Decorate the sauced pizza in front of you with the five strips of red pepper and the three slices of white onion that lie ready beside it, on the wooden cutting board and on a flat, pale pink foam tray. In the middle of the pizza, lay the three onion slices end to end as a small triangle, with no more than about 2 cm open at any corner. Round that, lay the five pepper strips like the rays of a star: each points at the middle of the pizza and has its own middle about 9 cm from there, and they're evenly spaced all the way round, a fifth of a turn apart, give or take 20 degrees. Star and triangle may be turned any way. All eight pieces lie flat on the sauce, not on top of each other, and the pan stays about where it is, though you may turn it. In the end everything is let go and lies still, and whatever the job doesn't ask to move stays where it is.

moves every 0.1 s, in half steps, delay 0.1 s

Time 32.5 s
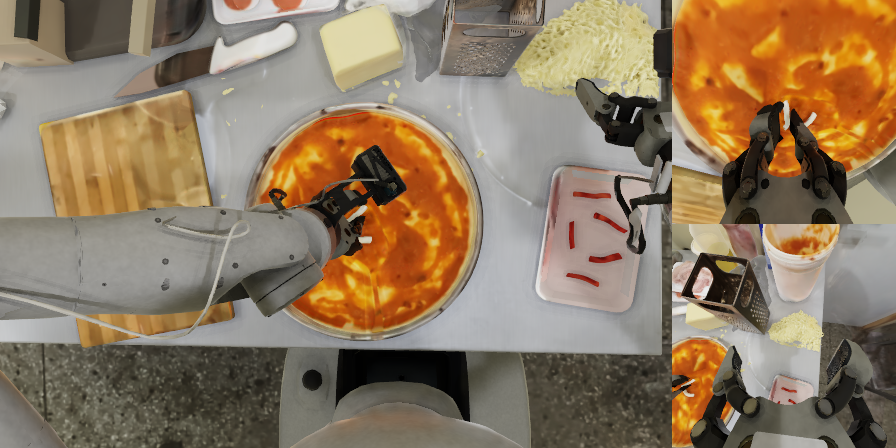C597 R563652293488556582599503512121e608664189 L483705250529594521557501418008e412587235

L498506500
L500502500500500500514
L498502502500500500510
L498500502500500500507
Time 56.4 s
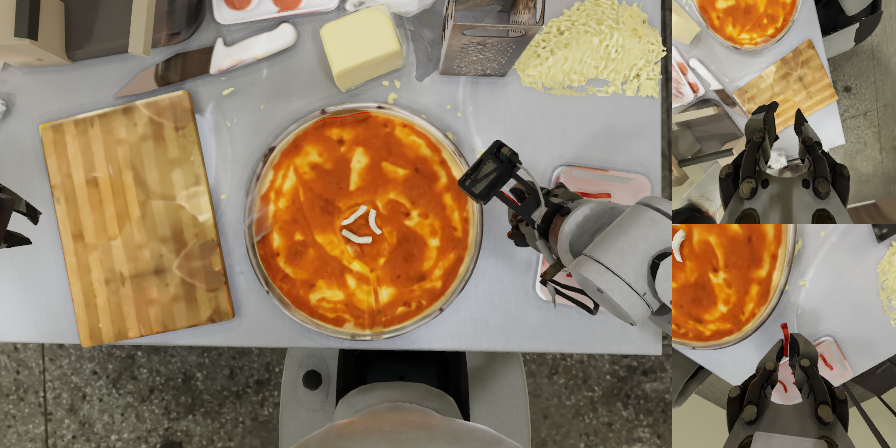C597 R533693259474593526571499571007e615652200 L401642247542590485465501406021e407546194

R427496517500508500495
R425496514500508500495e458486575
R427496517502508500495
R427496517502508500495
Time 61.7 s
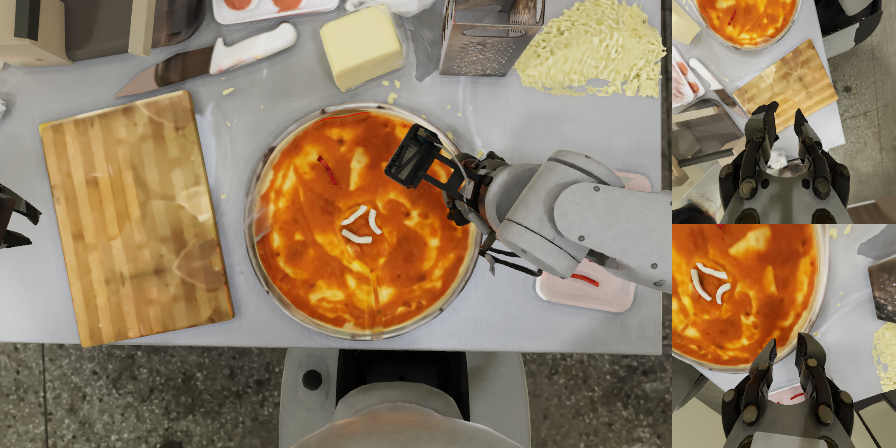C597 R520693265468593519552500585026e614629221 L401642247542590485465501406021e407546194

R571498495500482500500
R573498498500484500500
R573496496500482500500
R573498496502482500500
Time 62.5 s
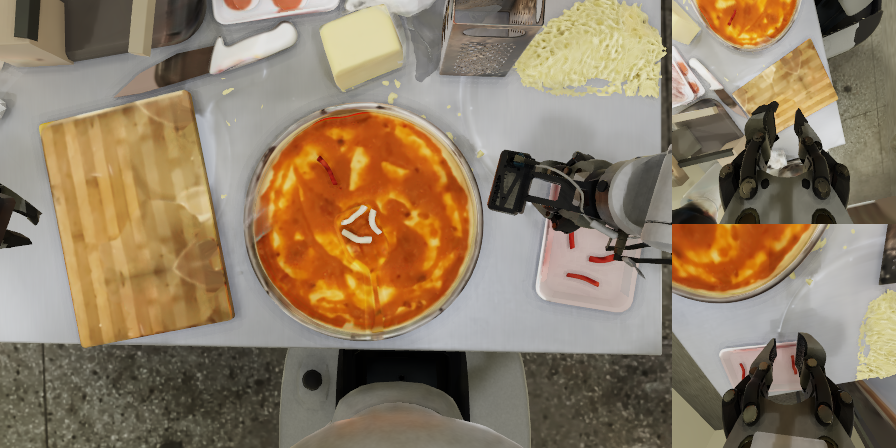C597 R547693260464593509524500597026e629621203 L401642247542590485465501406021e407546194

R546500500500494500500
R540500501502496500500
R539498497502490500500
R542500500500494498500
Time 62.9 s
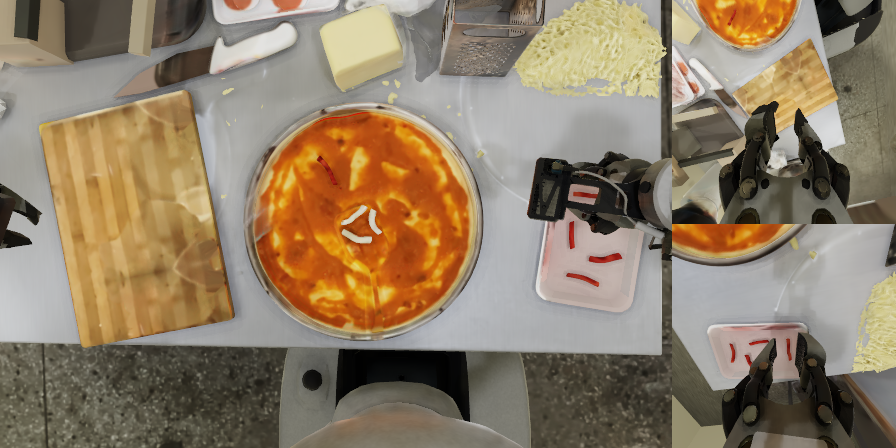C597 R556694259463593507517500599026e631619197 L401642247542590485465501406021e407546194

R530500500500496500500
R522504501500496500500
R518506500
R514508500500496500500
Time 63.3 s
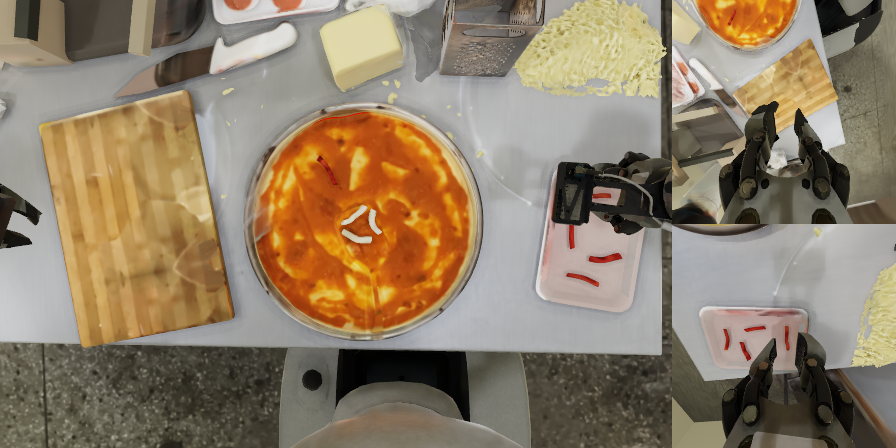C597 R560694259464593505514500599026e632618194 L401642247542590485465501406021e407546194

R514508498
R512508498500498500500
R512508498
R512508498500496500500
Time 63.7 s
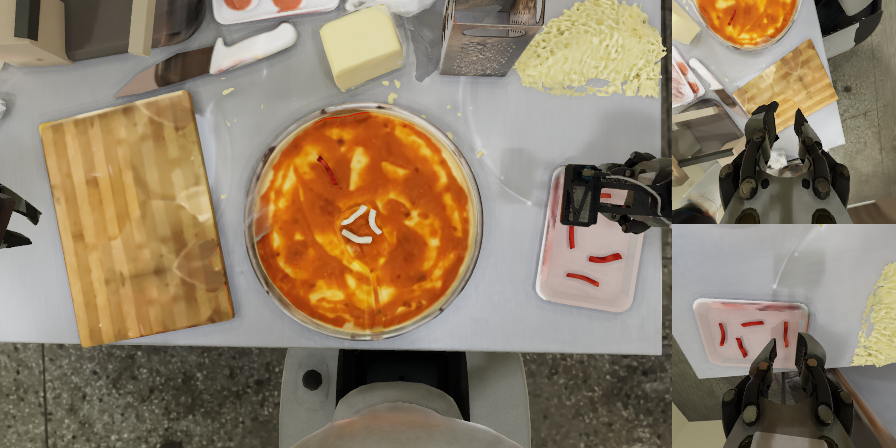C597 R562695259463593505511499599026e633618193 L401642247542590485465501406021e407546194

R510508497
R506506497
R503502496
hold
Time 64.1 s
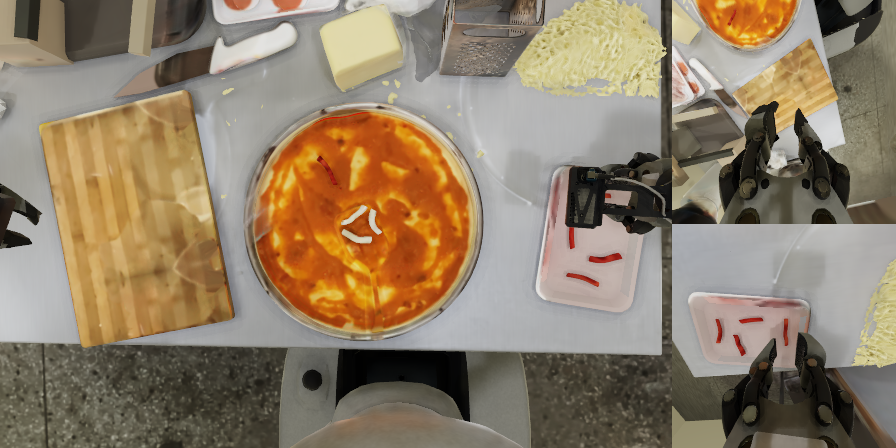C597 R564696259463593505510499600026e633618193 L401642247542590485465501406021e407546194

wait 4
R500514498
R502526498
R504532501
R502532500
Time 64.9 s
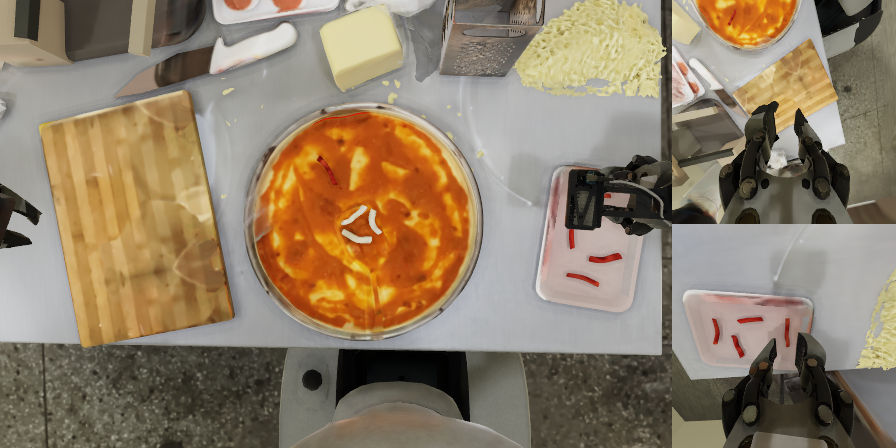C597 R564700258463593504509499600026e633619193 L401642247542590485465501406021e407546194

R500528500
R500524500
R498518502
R498514502
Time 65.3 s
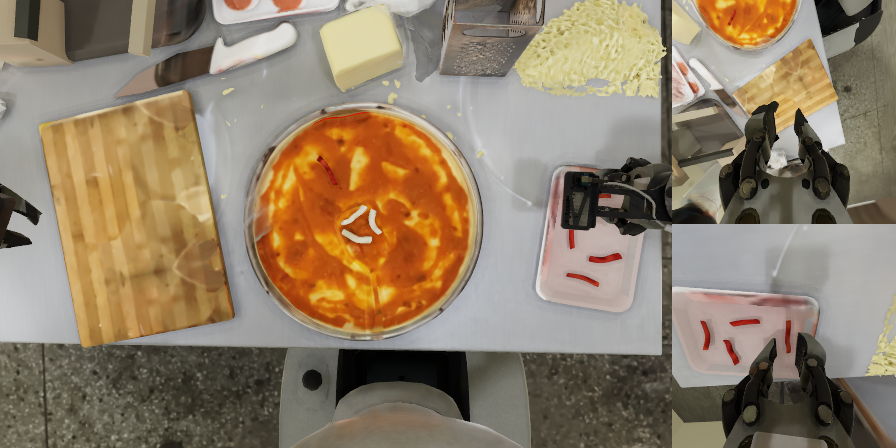C597 R565705258463593504510499600026e632620194 L401642247542590485465501406021e407546194

R499506504498500500474
R499502504498500500474
R499500504500500500487
R500500502502500500494
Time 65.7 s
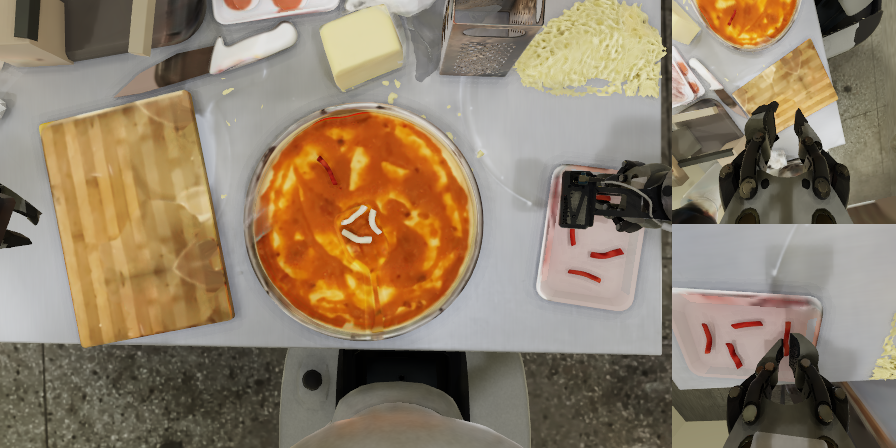C597 R564706258463593503509500600007e632621194 L401642247542590485465501406021e407546194

R500500502500500500494
R500500500500502500494
R500490502
R500480502
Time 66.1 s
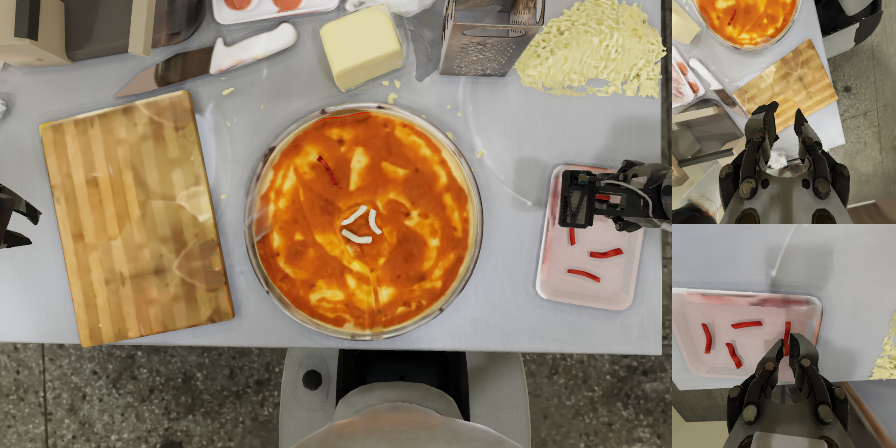C597 R564706258464593504510500599007e632620194 L401642247542590485465501406021e407546194

R500464502
R500456502
R501470504
R501488504
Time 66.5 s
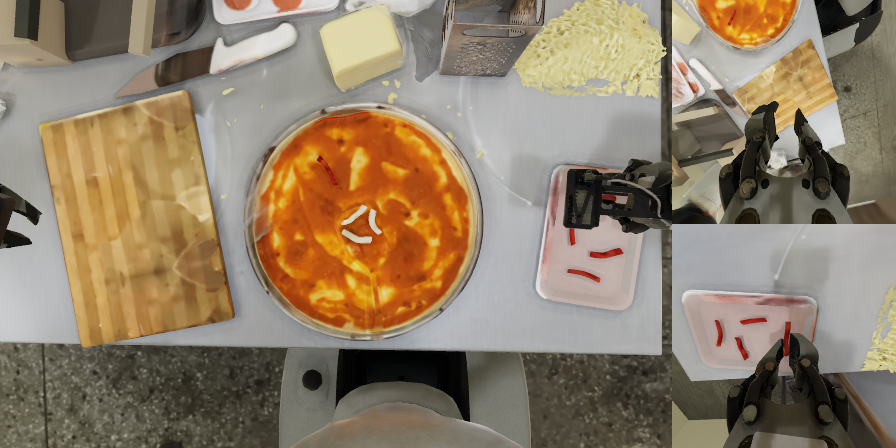C597 R564700258463593504510500599007e633619193 L401642247542590485465501406021e407546194

hold
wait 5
R494484501500498500494
R488468502500496500494
R463470507502486500494
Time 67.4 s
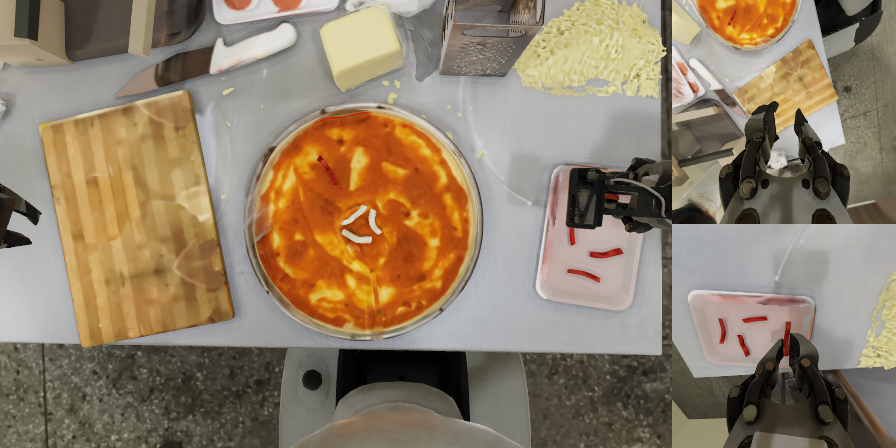C597 R564696258464593503509500600007e632619195 L401642247542590485465501406021e407546194

R440478508502478500494
R429488507500476502494
R428494509500474502494
R430498509500474500494
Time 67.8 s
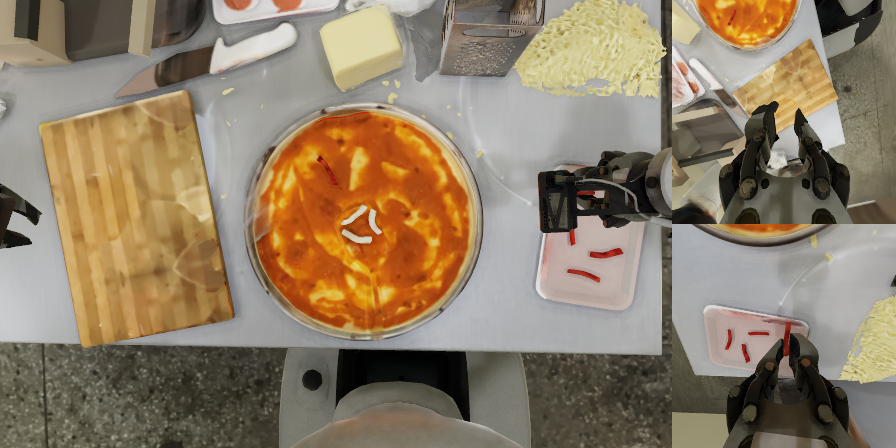C597 R551693259463593497493500600007e628620203 L401642247542590485465501406021e407546194

R430500509500472500494
R430500507500470500494
R430502507500472500494
R429502507500472502494
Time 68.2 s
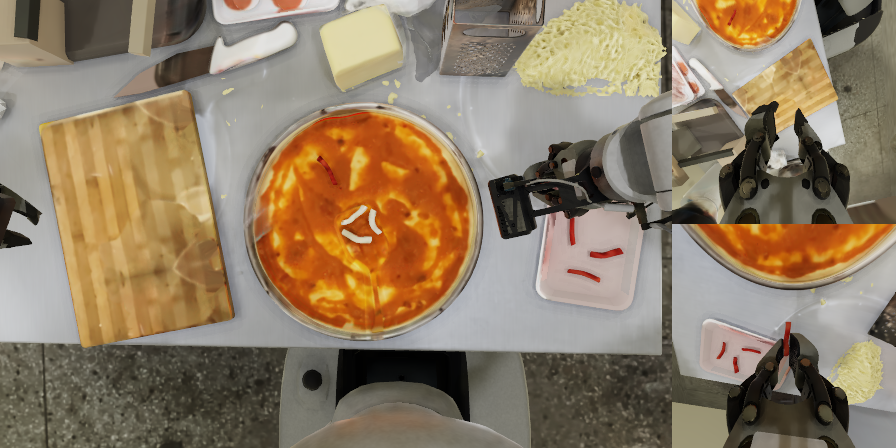C597 R538693260465593490473500596007e621622215 L401642247542590485465501406021e407546194

R430502507500470500494
R430502509500470500494
R430502509500470500494
R442498514503470496494
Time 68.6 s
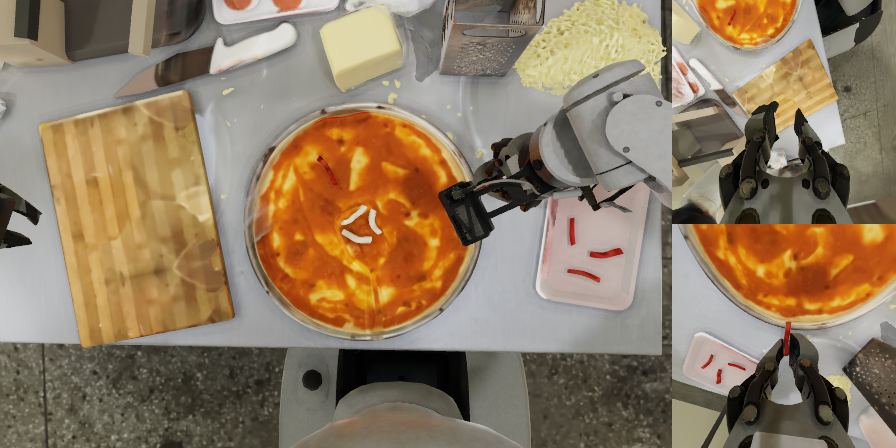C597 R523693259465592482453500588007e609616228 L401642247542590485465501406021e407546194

R444498515505470495494
R442500514505470495494
R438504512503472496494e393428544
R440510512503474496494
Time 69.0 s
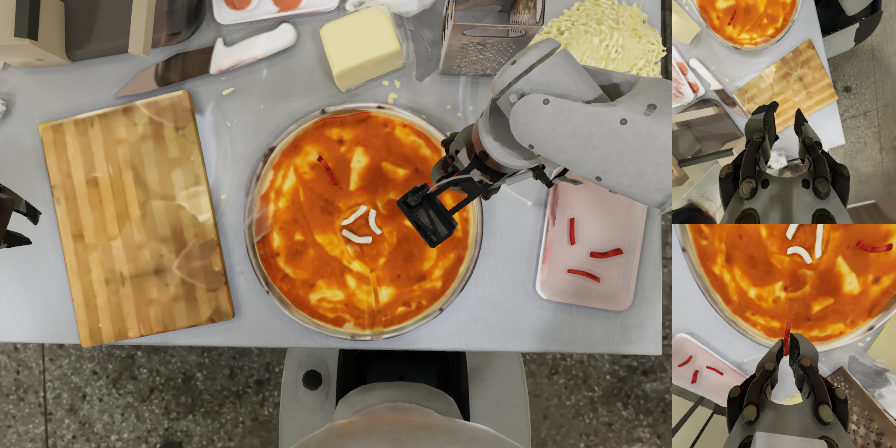C597 R510693260470592475436499577007e593601238 L401642247542590485465501406021e407546194

R444516513503476496494
R463514505500484498494e429478515
R477522505503488496494
R481528508503488496494
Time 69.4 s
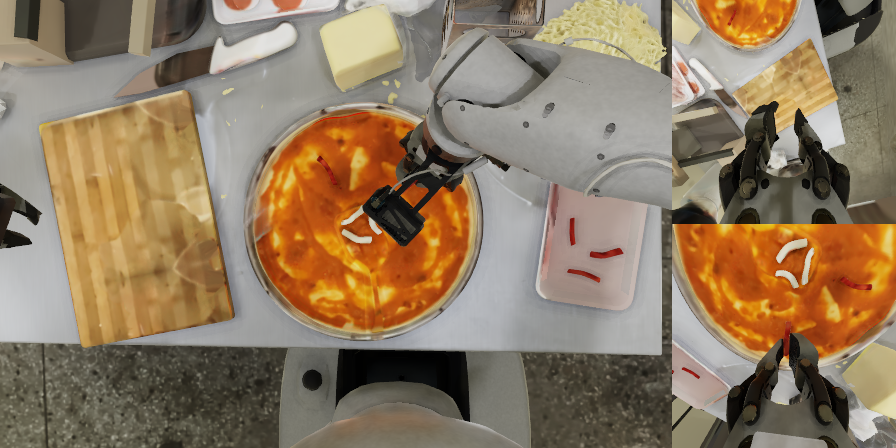C597 R503696262474593473427499568007e577596243 L401642247542590485465501406021e407546194

R476530501500490500494
R478522499500492502494e457496504
R488520498e457482502
R501520506
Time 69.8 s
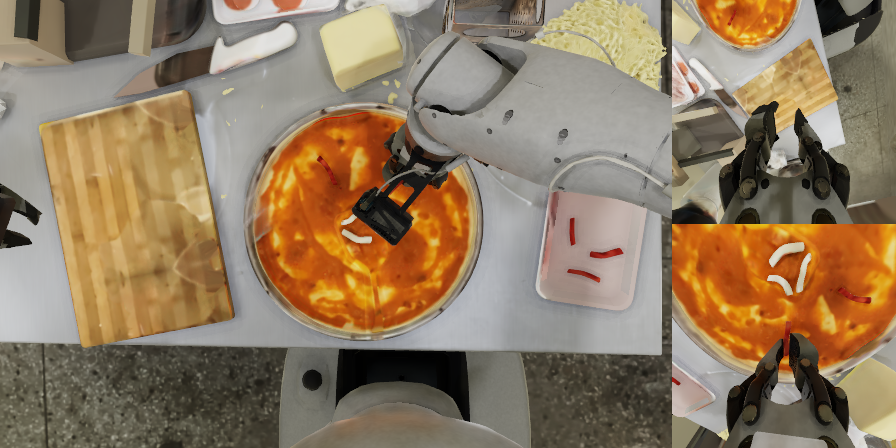C597 R499700261475592471423499564007e571597244 L401642247542590485465501406021e407546194

R501518504
R498514502
R498514500e466482498
R498514500e460476497
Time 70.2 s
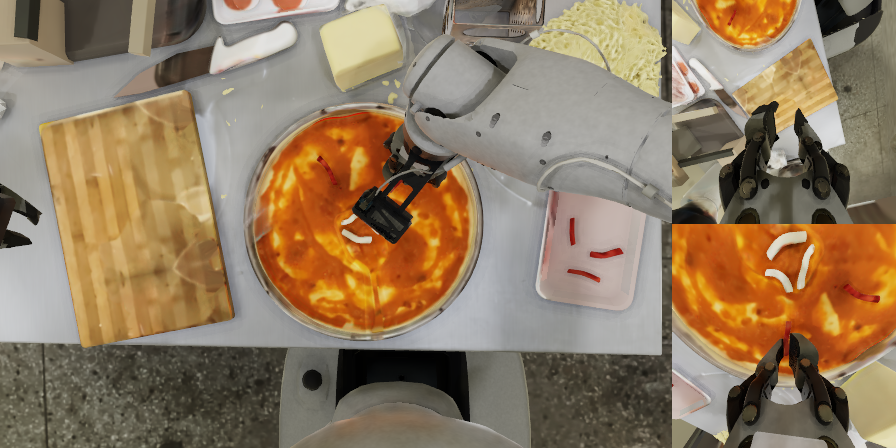C597 R498703261474592471423499564007e567596244 L401642247542590485465501406021e407546194

R505510505
R501508504
R500508502
R500506500500500498514e470484496
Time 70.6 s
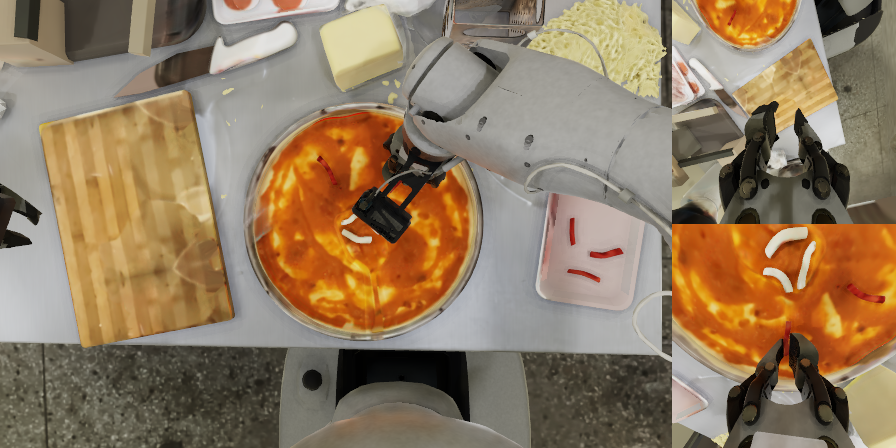C597 R499704262475593472423499564007e563594244 L401642247542590485465501406021e407546194

R500504500500500498510e465478493
R503500506502498498507
R501500504
hold
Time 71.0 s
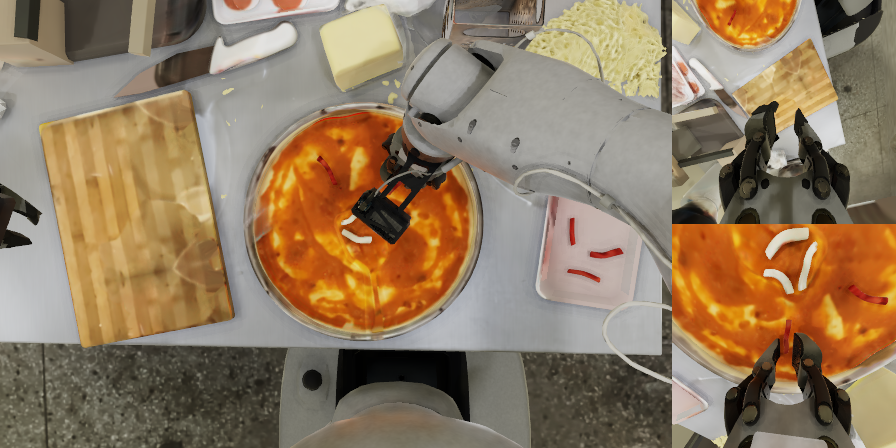C597 R499705262476593472423499564016e560592243 L401642247542590485465501406021e407546194

hold
hold
R502484498500498500510
R502466498500498500510
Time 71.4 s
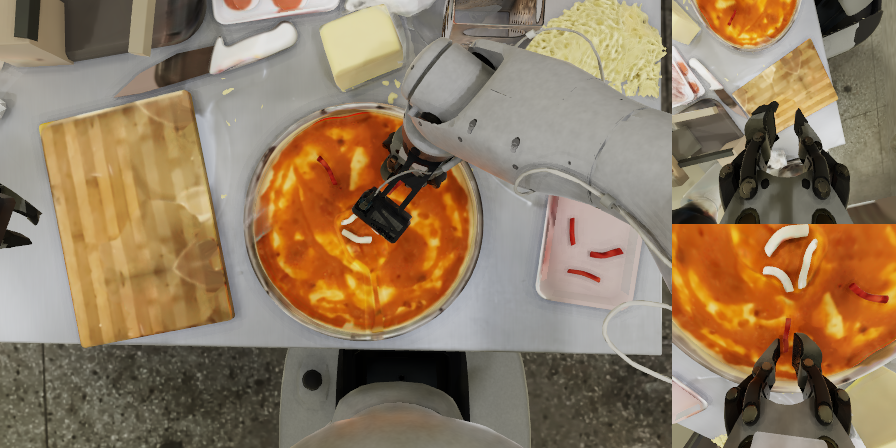C597 R499704262476593472423499564020e560590243 L401642247542590485465501406021e407546194

R519452494500492500506
R532448490500486500500e507442481
R548460486500484500500e509444479
R561474484502482498500
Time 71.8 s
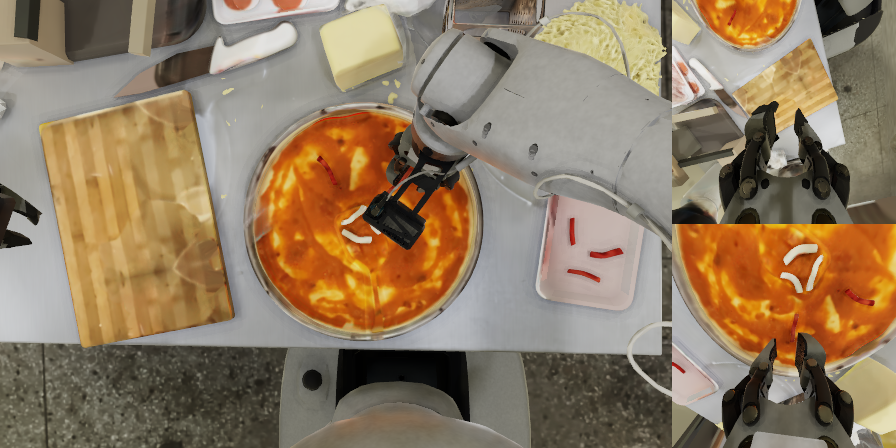C597 R505695259478593469417499556026e563583240 L401642247542590485465501406021e407546194

R563486478500484498500
R563492478500484500500
R564496476500482500500
R566498476500482500500e520474485
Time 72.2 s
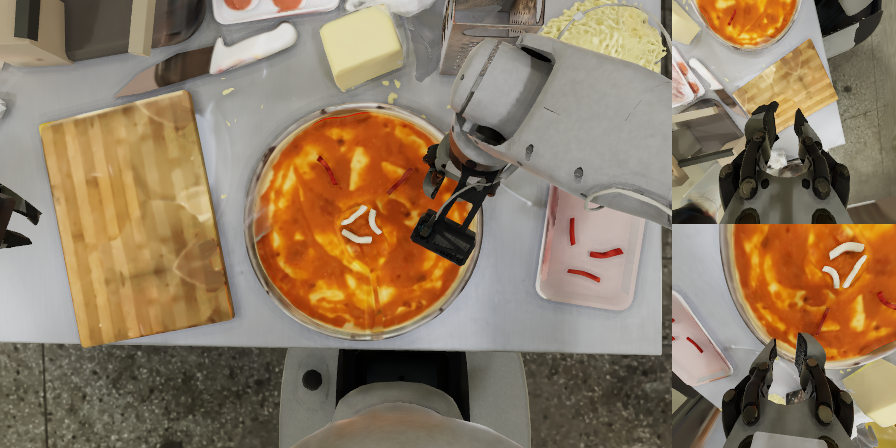C597 R518693255483593468410500544026e568577237 L401642247542590485465501406021e407546194

R564498476500482500500e518476486
R568498477500482498500
R564498476498482500500
R564498476498482500500
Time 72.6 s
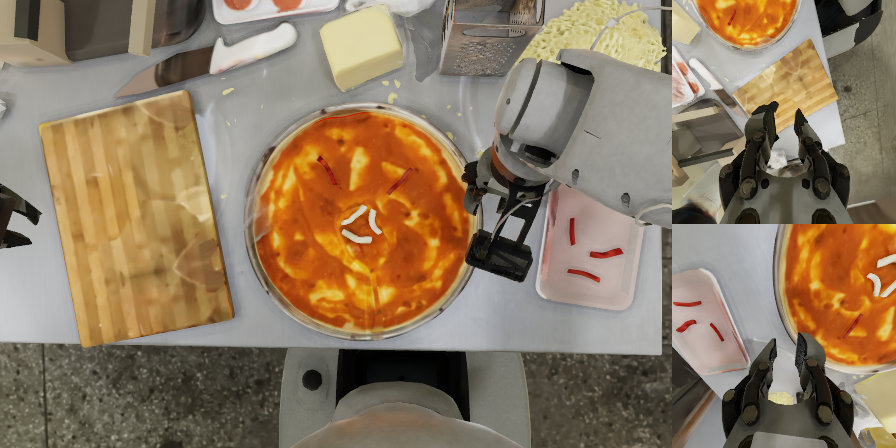C597 R530693250488593466406499533026e572573235 L401642247542590485465501406021e407546194

R564498476500482500500
R564498476500482500500
R564498474498482500500
R562498476498484500500
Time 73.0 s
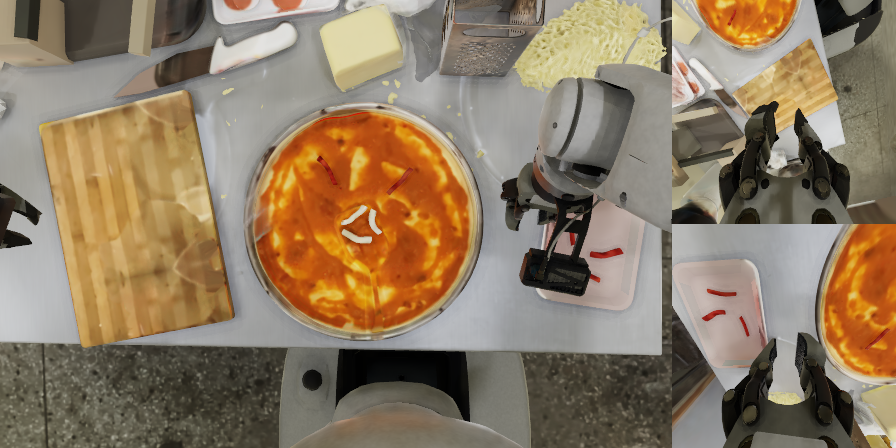C597 R545694245494593464401500517026e578570232 L401642247542590485465501406021e407546194

R538498485498492500500e526496489
R532498486500494500500e525498491
R532500484500490502500
R534500484500492502500
